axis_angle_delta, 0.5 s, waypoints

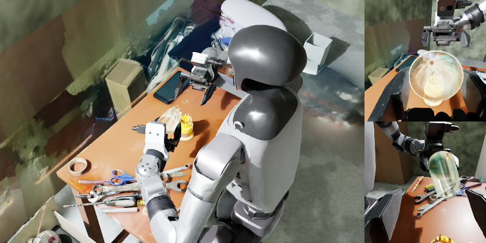R 236 -81 162, -27 96 -4, 96 27 -3, 72. L 230 17 156, 35 -94 0, -94 -35 1, 52. Camera -278 606 1049, 41 -52 -75, -79 -61 -1

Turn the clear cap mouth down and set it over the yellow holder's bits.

right position: 0.0 0.8 0.8; rotation: 0.50 -0.11 0.86 3.1; gripper: 7.2
left position: -1.2 0.4 0.9; rotation: -0.92 -0.39 0.04 6.8; gripper: 4.1
